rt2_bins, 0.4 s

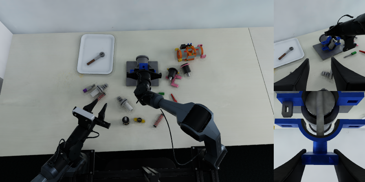R 428 -14 138, 87 -2 -50, 4 100 2, 44. L 221 179 213, 87 -45 -23, -46 -89 0, 42. Camera -5 42 993, 34 -2 -94, -3 -100 1

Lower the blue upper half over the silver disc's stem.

0 128 128 124 128 128 128 255 128 128 128 128 128 128 148
